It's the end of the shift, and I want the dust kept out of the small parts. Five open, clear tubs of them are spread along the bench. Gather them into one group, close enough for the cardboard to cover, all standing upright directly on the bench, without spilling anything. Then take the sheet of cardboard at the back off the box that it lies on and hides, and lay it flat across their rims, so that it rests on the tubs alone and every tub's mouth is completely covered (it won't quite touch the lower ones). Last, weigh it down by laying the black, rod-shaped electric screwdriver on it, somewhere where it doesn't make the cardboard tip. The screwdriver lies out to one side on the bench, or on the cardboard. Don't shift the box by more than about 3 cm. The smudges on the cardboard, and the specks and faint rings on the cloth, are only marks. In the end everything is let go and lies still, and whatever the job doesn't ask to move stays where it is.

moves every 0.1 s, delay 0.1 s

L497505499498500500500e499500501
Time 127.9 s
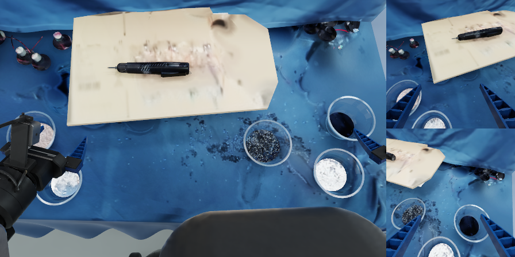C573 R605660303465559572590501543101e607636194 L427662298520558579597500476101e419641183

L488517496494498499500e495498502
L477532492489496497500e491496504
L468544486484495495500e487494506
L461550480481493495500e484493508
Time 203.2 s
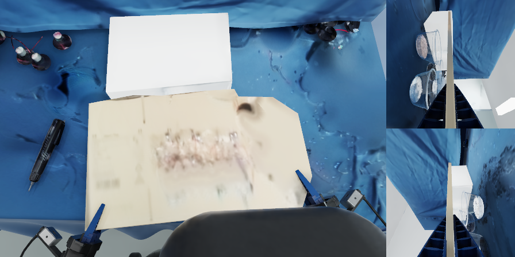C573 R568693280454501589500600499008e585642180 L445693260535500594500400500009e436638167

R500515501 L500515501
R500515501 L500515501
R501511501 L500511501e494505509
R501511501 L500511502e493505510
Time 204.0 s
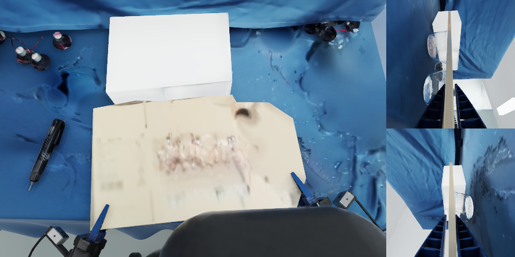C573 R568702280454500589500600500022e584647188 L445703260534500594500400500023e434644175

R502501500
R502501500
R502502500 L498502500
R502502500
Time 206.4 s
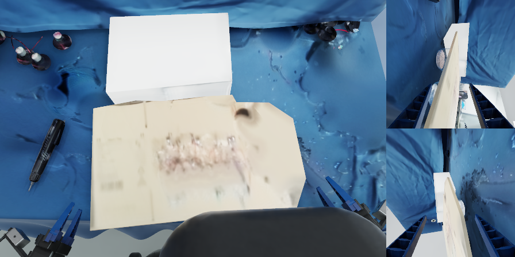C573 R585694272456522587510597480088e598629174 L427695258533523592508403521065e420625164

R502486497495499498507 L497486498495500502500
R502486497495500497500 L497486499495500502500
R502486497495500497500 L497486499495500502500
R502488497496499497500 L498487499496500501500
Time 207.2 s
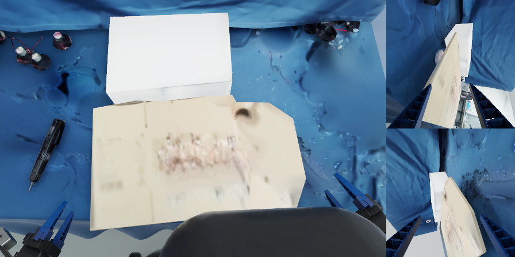C573 R587686271457533584515594471100e603617168 L425686258532533589511405531066e416613159

hold
hold
hold
hold
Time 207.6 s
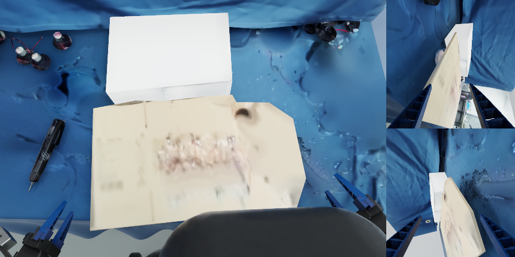C573 R587686271457533584516594471100e602617168 L425686258532533589511405531066e416613159

L501501501499502501500e497499501
L505505502498506503500e492500506
L511511504498512507500e485501512
L513517506497517510500e479502518
L511521507495520514500e474501524
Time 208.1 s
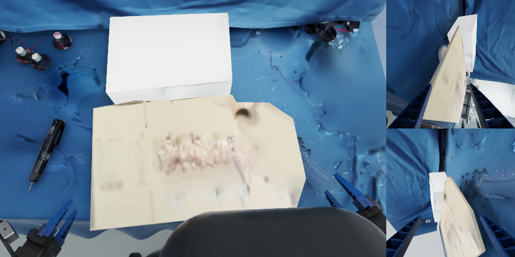C573 R587686271457533584515594471100e602617168 L428690259540538584521408532066e411612163

L506523507495523518500e470498529
L500523508496526521500e469496534
L488523511497526524500e469493538
L476520515498525527500e470489540
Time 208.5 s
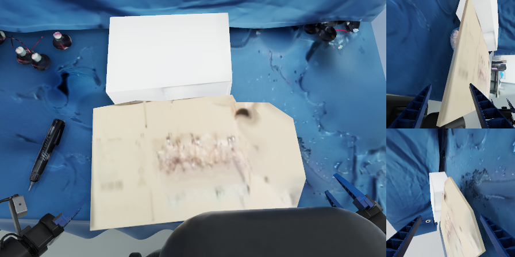C573 R587686271457533584516594471100e602617168 L428700261552556564555420525066e400611175

L465515520500525530500e473485541
L457508526502524531500e476482541
L450501531503521531500e480479539
L448493534504519530500e485478536
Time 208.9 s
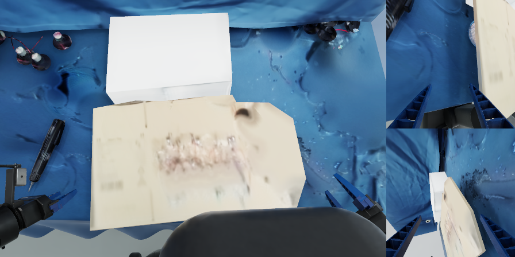C573 R587686271457533584516594471100e602617168 L413705270542577548588453500066e390605191

L449485536505517527500e488477532
L454481536505514524500e492479527
L461481531504511521500e495482521
L472483524504508515500e497486515
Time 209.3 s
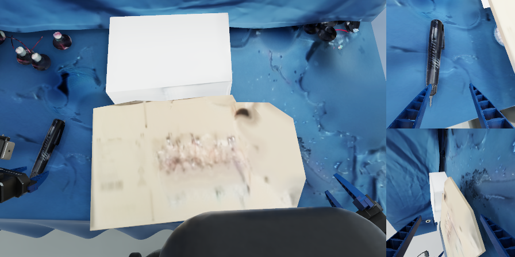C573 R587686271457533584516594471100e602617168 L393699284521586546597489477066e385596203

L484489514502505508500e498491508
L494496504500502503500e499497503
hold
hold
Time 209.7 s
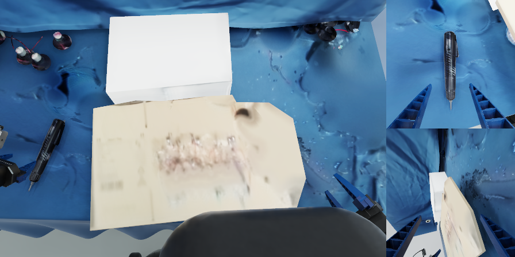C573 R587686271457533584516594471100e602617168 L387695290515587548596500471066e384593207

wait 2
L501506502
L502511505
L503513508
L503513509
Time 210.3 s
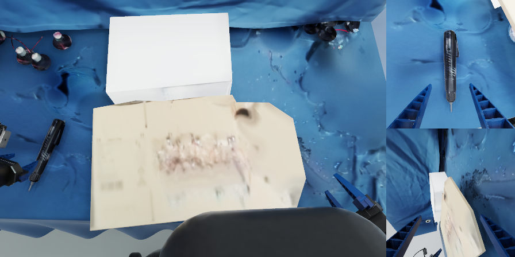C573 R587686271457533584516594471100e602617168 L387698291514587547596500471066e384596208

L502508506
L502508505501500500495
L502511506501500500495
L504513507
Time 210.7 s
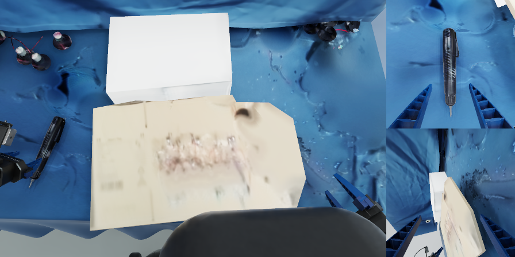C573 R587686271457533584516594471100e602617168 L388702293514587548596500471063e385601209

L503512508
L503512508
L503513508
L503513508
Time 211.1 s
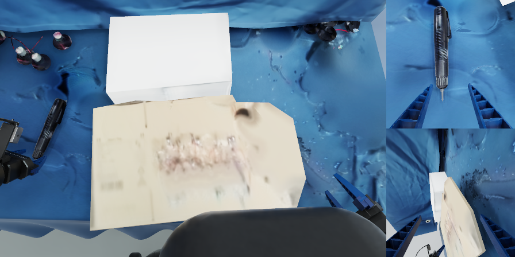C573 R587686271457533584516594471100e602617168 L388707296514586548596500471061e386607211

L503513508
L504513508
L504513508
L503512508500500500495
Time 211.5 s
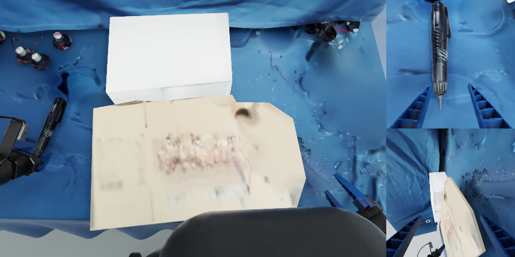C573 R587686271457533584516594471100e602617168 L389712299514586548596500471061e388612214

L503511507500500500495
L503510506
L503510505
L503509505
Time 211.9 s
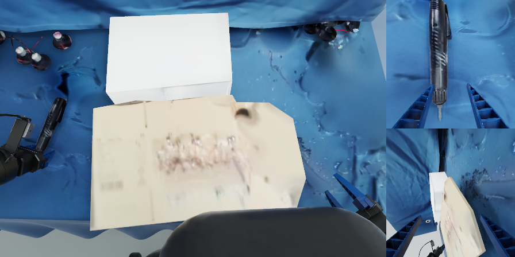C573 R587686271457533584516594471100e602617168 L390716302514586549596501472057e390617217

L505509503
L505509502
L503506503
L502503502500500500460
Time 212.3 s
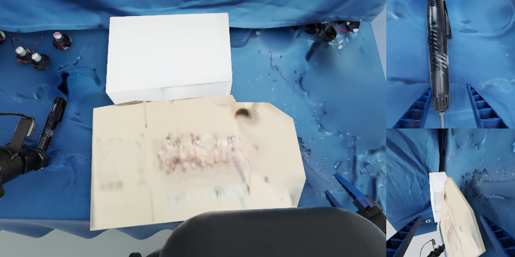C573 R587686271457533584516594471100e602617168 L390719303514586548596500472057e392619218

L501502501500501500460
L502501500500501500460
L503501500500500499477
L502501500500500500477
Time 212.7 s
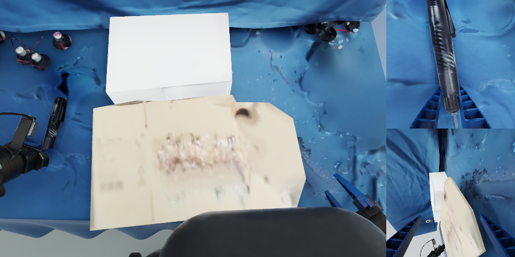C573 R587686271457533584516594471100e602617168 L390720304514587548596501471024e392620219

L502501500500500500477
L502495500
L501489500
L499484501
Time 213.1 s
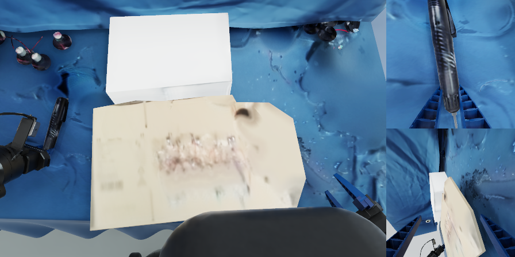C573 R587686271457533584516594471100e602617168 L391719303514587548596500471024e391619219

L498483502
L498489502
L498495502
L499498502
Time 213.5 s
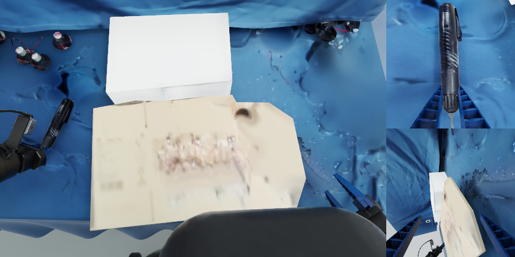C573 R587686271457533584516594471100e602617168 L391714303514587548596500471023e390616218

L499498502
L499498502
L499498501
L499498501
L499499501
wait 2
L500495501500500500514
L500490501500500500512
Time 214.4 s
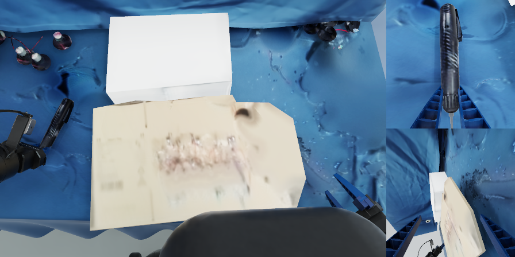C573 R587686271457533584516594471100e602617168 L391714303514587548596500471023e389615217

L500489500500500500540
L500492496499500500533
L500496496499500500520
L500500497
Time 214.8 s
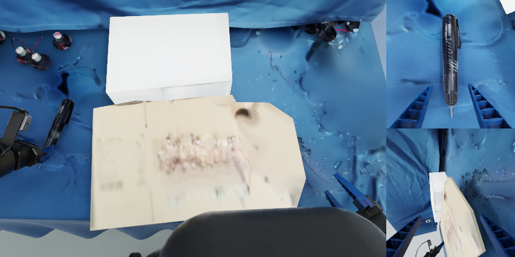C573 R587686271457533584516594471100e602617168 L391709304514586549596501471064e388612217

L502502502
L504502508
L506503512
L506506511
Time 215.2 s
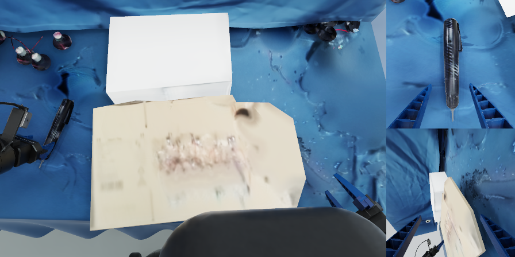C573 R587686271457533584516594471100e602617168 L391708307514586549596501471065e389613219

L506508510
L506509510
L506509510
L506509510
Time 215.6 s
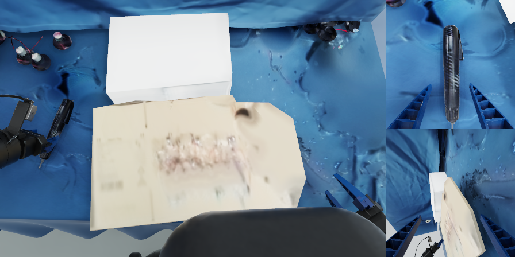C573 R587686271457533584516594471100e602617168 L393711312514586549596501472065e391616223

L506509509
L505511506499501500490
L504513503499501500490
L504513502499500499495
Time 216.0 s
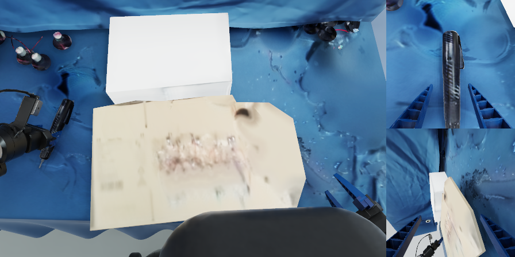C573 R587686271457533584516594471100e602617168 L394714316514586549596501471059e393620227

L504512502
L504511502
L504510501
L504510501
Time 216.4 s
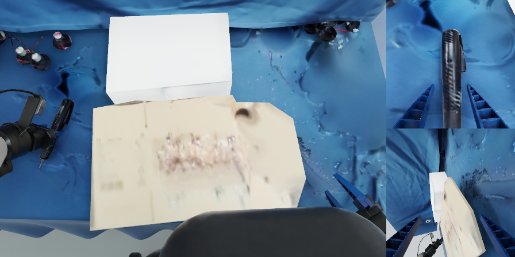C573 R587686271457533584516594471100e602617168 L394717318514586549596501471056e396623230

L504509500
L503505498499501500460
L503503498499501500460
L502503498499501500460
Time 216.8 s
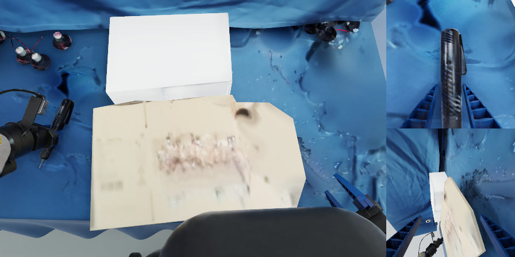C573 R587686271457533584516594471100e602617168 L395719319514586549596501471039e397624231

L501502498499500500465
L502502497499500500465
L502502497499501500465
L501496498
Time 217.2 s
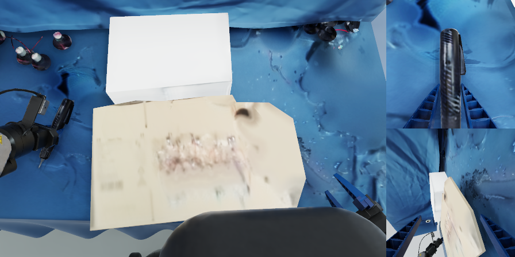C573 R587686271457533584516594471100e602617168 L395719319514586549596501471036e397624231

L501490498
L499485500
L498482503
L498488503
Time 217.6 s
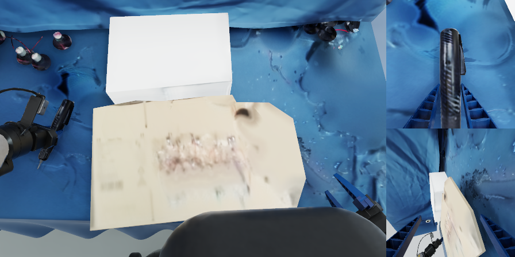C573 R587686271457533584516594471100e602617168 L396716317515587547596500470036e395622230

L498494503
L499497502
L499497503
L499496504
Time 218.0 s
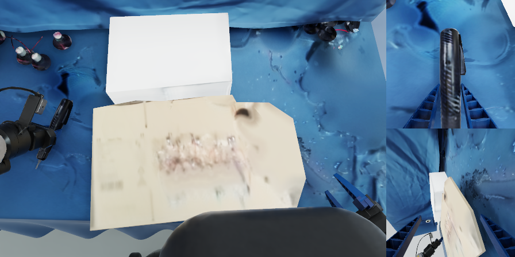C573 R587686271457533584516594471100e602617168 L396715317515587547595500470036e394621229

L498496504
L499497503
L499498502
hold
hold
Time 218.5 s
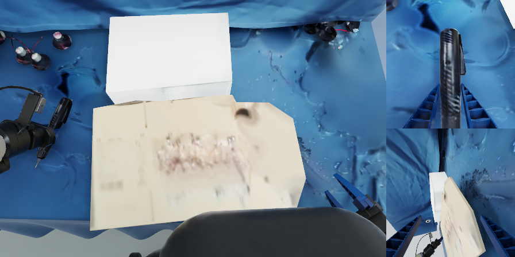C573 R587686271457533584516594471100e602617168 L396714318514587547596500470036e394620229

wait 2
L504495500
L507490499500501500490
L509489496500503500490
L508491494
L505494496
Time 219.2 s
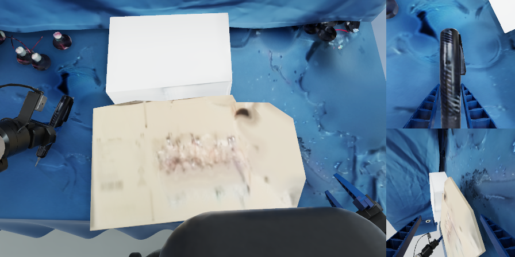C573 R587686271457533584516594471100e602617168 L398710318515586548595500469036e393618228

L505493497500502500490
L507491497
L509489497499502500490
L509489496499503500490
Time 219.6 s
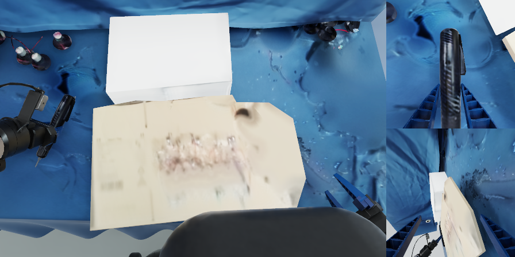C573 R587686271457533584516594471100e602617168 L401706317517586547594500467036e391615227

L505493497
L505494497500501500490
L507492496500502500490
L509489497
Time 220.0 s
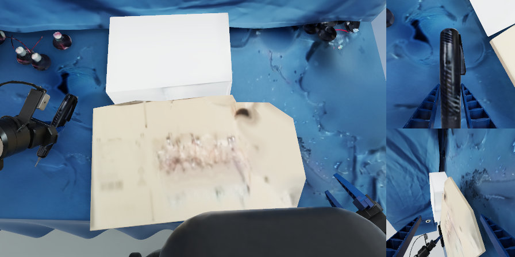C573 R587686271457533584516594471100e602617168 L404702316518587547593500464036e390612226

L508489496500502500490
L508489496
L508489496499502500490
L509489497
